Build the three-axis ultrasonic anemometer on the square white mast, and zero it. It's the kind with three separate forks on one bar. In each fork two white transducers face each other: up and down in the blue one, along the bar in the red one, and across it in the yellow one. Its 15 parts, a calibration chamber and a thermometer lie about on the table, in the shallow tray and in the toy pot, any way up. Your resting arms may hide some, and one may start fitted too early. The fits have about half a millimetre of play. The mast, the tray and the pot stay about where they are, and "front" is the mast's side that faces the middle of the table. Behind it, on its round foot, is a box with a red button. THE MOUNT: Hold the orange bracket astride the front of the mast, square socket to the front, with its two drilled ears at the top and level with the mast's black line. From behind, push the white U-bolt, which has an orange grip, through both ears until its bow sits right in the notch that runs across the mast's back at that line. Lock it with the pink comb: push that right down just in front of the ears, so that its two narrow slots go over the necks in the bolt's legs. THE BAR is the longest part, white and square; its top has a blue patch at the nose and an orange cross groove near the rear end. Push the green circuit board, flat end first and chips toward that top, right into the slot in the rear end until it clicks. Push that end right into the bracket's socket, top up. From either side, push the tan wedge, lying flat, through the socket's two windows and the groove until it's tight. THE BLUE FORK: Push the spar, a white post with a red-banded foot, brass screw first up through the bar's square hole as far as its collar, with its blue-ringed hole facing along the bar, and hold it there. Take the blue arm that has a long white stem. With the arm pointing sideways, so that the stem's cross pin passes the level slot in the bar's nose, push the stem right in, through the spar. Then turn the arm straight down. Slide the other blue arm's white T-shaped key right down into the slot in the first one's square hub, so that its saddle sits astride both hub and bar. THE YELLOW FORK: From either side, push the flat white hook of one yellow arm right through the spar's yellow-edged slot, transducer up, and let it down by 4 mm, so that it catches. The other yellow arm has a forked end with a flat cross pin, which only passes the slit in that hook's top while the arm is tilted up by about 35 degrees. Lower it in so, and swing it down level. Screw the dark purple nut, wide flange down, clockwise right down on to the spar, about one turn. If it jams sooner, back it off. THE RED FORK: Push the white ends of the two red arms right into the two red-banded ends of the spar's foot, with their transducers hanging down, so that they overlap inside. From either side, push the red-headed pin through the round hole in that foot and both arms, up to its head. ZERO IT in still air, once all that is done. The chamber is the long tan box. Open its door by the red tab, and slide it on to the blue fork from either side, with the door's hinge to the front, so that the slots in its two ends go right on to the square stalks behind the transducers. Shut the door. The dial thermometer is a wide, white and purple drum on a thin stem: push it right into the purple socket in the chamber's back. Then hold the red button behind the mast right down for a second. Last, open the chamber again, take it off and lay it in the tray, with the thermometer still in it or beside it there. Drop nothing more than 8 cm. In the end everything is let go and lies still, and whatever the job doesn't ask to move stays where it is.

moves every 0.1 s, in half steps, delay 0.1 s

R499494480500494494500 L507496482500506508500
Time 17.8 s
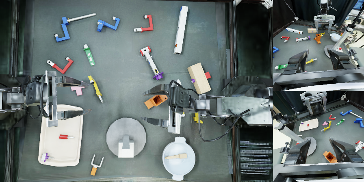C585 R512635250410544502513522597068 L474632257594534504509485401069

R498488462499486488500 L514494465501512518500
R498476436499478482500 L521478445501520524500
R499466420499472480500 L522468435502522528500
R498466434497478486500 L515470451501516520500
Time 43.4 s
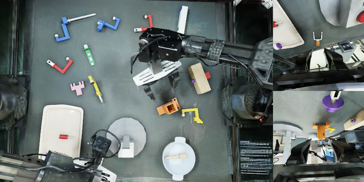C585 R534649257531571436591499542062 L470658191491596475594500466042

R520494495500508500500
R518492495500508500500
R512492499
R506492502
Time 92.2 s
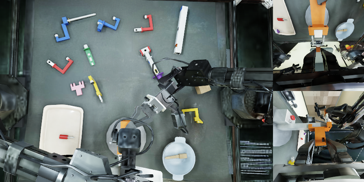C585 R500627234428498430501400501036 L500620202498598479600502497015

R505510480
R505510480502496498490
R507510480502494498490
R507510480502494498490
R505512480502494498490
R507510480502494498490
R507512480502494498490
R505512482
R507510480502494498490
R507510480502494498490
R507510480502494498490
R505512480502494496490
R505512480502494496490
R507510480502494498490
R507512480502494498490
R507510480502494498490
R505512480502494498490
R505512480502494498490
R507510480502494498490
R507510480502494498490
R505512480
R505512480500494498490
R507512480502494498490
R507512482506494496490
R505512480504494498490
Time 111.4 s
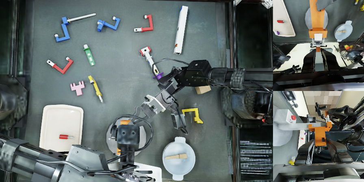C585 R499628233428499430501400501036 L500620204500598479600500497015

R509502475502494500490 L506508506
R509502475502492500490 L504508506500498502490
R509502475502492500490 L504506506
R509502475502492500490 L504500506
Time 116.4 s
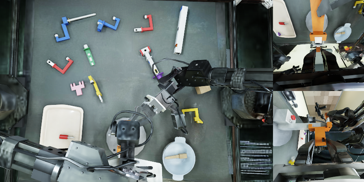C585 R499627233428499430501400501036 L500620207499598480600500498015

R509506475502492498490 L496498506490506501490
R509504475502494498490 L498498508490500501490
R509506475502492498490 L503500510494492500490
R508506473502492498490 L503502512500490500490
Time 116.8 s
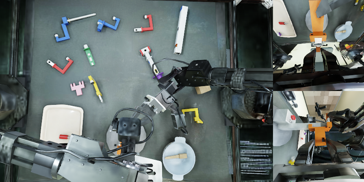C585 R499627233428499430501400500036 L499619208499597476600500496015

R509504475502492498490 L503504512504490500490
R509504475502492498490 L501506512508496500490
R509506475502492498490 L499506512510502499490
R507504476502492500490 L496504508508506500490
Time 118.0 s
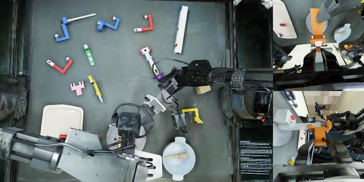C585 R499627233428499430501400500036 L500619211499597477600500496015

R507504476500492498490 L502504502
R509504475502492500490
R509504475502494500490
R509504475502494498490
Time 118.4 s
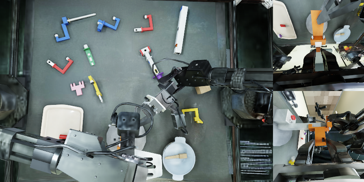C585 R499627233428499430501400500036 L500619211499598479600500497015

R508504473502492498490
R508504473502492498490
R507502476502492500490
R509504475500492498490
R509504475502492498490
R509504475502492498490
R509504475502492498490
R509506475502492498490
R509504475500492498490
R507504476502494498490
R509508475500492498490 L500502504
R506508474498492498490 L500504508502502500490
R509508475502492498490 L501502512500504500490
R509508475504494498490 L503502516
R508508473502492498490 L505502518498500500490
R509508475500494498490 L505500522498496500490
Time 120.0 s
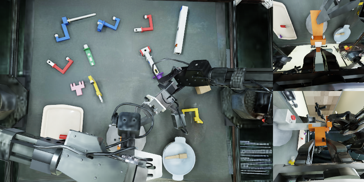C585 R500627233428499430501400500036 L500619211499598479600500496015

R507508476502494498490 L507504522500494500490
R507508476502492498490 L507504520504494500490
R507508476502492498490 L507504520506494500490
R507508476502494498490 L505506520506498500490
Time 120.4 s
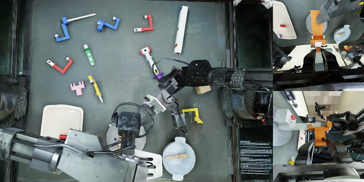C585 R500627233428499430501400500036 L500619211499598479600500497015

R509510475502492498490 L505502522
R509508475502492498490 L505502520500500500490
R506508474502492498490 L505502520
R509510475502492498490 L505502520
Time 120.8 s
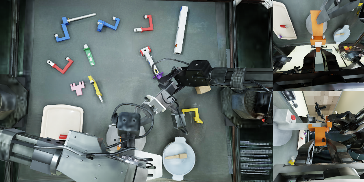C585 R500627233428499430501400500036 L500619211499598479600500496015

R507508476502492498490 L505502520
R509510475502492498490 L505502520
R507508476502494498490 L505502520
R507508476502494498490 L505504520
R507508476502492498490 L505502520
R507508476502492498490 L505502520
R509510475502492498490 L505502520
R509510475502492498490 L505502520
R507508476502492498490 L505502520
R507508476500494498490 L505502520
R507508476502494498490 L505502518
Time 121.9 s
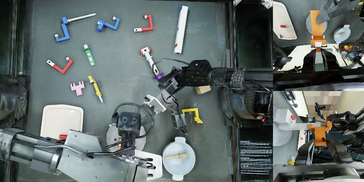C585 R500627233428499430501400500036 L500619211499598479600500495015

R507508476502492498490 L505502518
R507508476502492498490 L505504518
R507506476502494498490 L505502518
R507510476500494498490 L505504520
R507512476498494498490 L505508522504498502490
R507512476502494498490 L505510520502498502490
R509510475504492498490 L505512522500498502490
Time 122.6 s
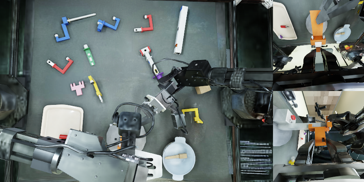C585 R500628233428498430501400501036 L500620211499598478600500495015

R508510473502492498490 L507510520498494500490
R508510473500492498490 L507508516498492500490
R507510476500494498490 L507508516502490500490
R506508474504492498490 L507510516506490500490
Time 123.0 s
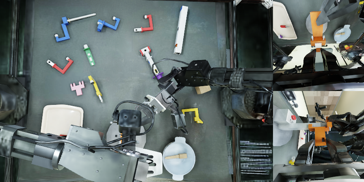C585 R500628233428499430501400501036 L500620212499597477600500496015

R507508476502494498490 L507510518508494500490
R507508476500494498490 L505510516510496499490
R508508473502492498490 L505510516508498500490
R507508476502494498490 L505508516504498500490
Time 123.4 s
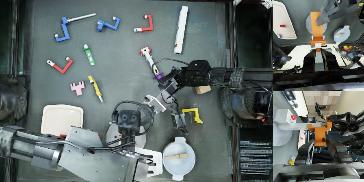C585 R500628233428499430502400501036 L500620212499597478600500497015

R508508473502492498490 L505508516
R507508476502494498490 L505510516
R507510476502494498490 L505510516
R506508474502492498490 L505508516
R509510475502492496490 L505510516
R507510476502494498490 L505508516
R507510476502494498490 L505508516
R509508475502494498490 L505508516
R507510476502494498490 L505508516
R507510476502494498490 L505508516
R507510476502494496490 L505508516
R507510476502492498490 L505510518
R507510476502494498490 L505510516
R508508473502492498490 L505510516
R508508473502492498490 L505508516
R507508476502494498490 L505508516
R508510473502492498490 L505508516
R507508476502494498490 L505508516
R507508476502494498490 L503506510
R509508475502492498490 L502504506502500500490
R507506476502492498490 L500502502500500500490
R507506476502494498490 L500502500500500500520
R508504473502492498490 L500502500500500500520
R507504476502494498490 L500500500500500500516
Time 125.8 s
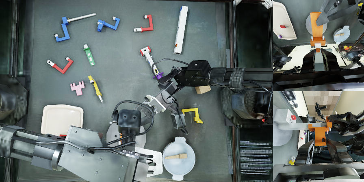C585 R500628233428499430502400501036 L501620213500598478600500497025

R507506476502494498490 L493502484
R507506476502494498490 L491502477
R507506476502494498490 L491502477
R507506476502494498490 L491500477
R509506475502492498490 L491502479
R509508475502492498490 L491502479
R509504475502492498490 L491502477
R508506473502492498490 L491502477
R507504476502494498490 L491502479
R508506473502492498490 L491502477
R509506475502492498490 L491500477
R507506476502494498490 L493502480
R508504473502492498490 L493502482
R509504475502492498490 L493500482
R509506475502492498490 L493500482
R507506476502494498490 L493500482
R507506476502494498490 L493502482
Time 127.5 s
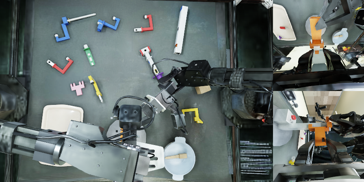C585 R500628233428499430501400501036 L501620215500598478600499498034

R509504475502492498490 L495500486
R508506473502492498490 L495500488
R507504476502494498490 L498500492
R507504476502492498490 L500500492
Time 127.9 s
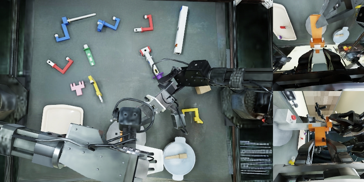C585 R500628233428499430501400501036 L501620214500598478600500497034

R509506475502492498490 L498500492
R506506474502492498490 L500500492
R507504476502494498490 L498500492
R507506476502494498490 L498500494
R509506475502492498490 L498502492
R509504475502492498490 L498500494
R508506473502492498490 L498500492
R509506475502492498490 L498500494
R509504475502492498490 L498500494
R508504473502492498490 L498500494
R508504473502492498490 L498502494
R508506473502492498490 L498500492
R509506475502492498490 L498502492
R509506475502492498490 L498500494
R509504475502492498490 L498500492
R509504475502492498490 L498482496
R509506475502492498490 L498464502
R507504476502494498490 L494448508504498504511
R508506473502492498490 L493440518508494506511
R509506475502492498490 L482450527519488511506
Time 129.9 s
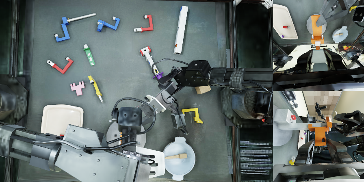C585 R500628233428499430501400500036 L500614214499598480600501497041

R509506475502492498490 L474462534527482514500
R507506476502494498490 L466478532531478516500
R509506475502492498490 L462484528531478516500
R509506475502492498490 L457494527531476514500
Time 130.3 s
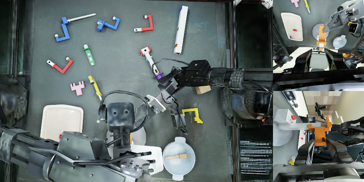C585 R500628233428499430501400500036 L495608221492600495599509509044

R509506475502492498490 L454504529533476514500
R507506476502494498490 L448514535535476512500
R507506476502494498490 L440516540537476508500
R509504475502492498490 L440526542534480504500
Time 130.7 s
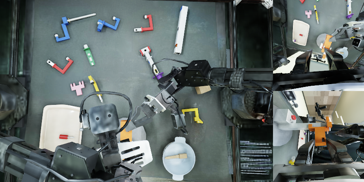C585 R500628233428499430501400500036 L488610227482597513596514526044

R507506476502492498490 L442536541534486502500
R508506473502492498490 L452532535526490500500
R507506476502494498490 L456540533524494501500
R509504475502492498490 L456546537526496500500
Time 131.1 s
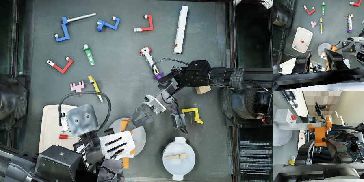C585 R500628233428499430501400500036 L480617233478593529593511536044

R509506475502492498490 L456554539526496500500
R507506476502494498490 L456556537524500501500
R507506476502494498490 L458560537524502501500
R509506475502492498490 L460562536524504501500
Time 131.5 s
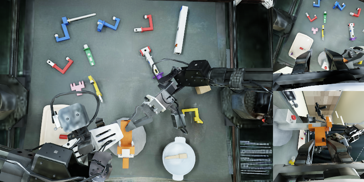C585 R500628233428499430501400500036 L473628240476587542592506539044

R507504476502492498490 L462562534522506499500
R507506476502494498490 L462564534520508501500
R507506476500494498490 L462564534518508501500
R509506475502492498490 L466564532518510501500
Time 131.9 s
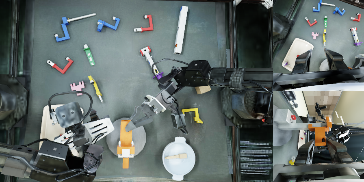C585 R500628233428499430501400500036 L467640246477581554593502537044

R508504473502492498490 L464566532516512503500
R509506475502492498490 L468564530514512503500
R509506475502492498490 L477542517510508503500
R509506475502492498490 L477538515510506505500
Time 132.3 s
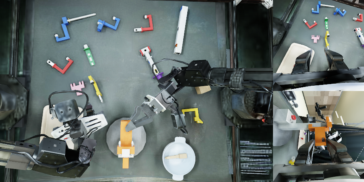C585 R500628233428499430501400500036 L462650251480577561595499531044

R507506476502494498490 L477540515510508507500
R509504475502492498490 L477542515508508506500
R507504476502492498490 L479536513508506506500
R507504476502494498490 L483528511506504506500
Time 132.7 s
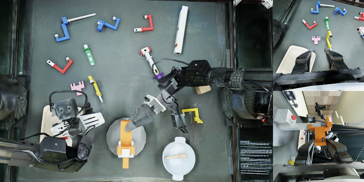C585 R500628233428499430501400500036 L460656253482574565596499528044

R508506473502492498490 L484524509506504506500
R509504475502492498490 L484522509506504506500
R509506475502492498490 L484522509506504506500
R507506476502494498490 L484520507504504504500
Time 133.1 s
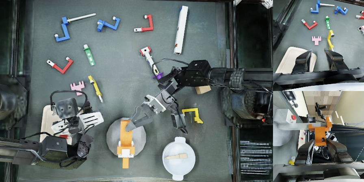C585 R500628233428499430501400500036 L458659254482573566597500526044

R507506476502494498490 L484522507504504506500
R509506475502492498490 L484520507506504506500
R509506475502492498490 L486516507506502504500
R509506475502492498490 L488510505
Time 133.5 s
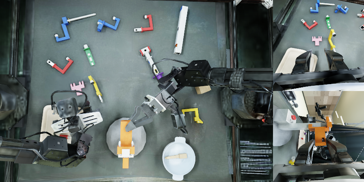C585 R500628233428499430501400500036 L457661255483572568597500524044

R507506476502494498490 L490508503
R509506475502492498490 L490506505
R509506475502492498490 L490506503
R509506475502492498490 L490506505
R507506476502494498490 L490506503
R507506476502494498490 L490506503
R509506475502492498490 L490506503
R507504476502492498490 L490506503
R509506475502492498490 L490506505
R508506473502492498490 L490506503
R509506475502492498490 L490506503
R507504476502494498490 L490506503
R509506475502492498490 L490506505
R509506475502492498490 L489514513
R507506476502494498490 L487524521502502504500
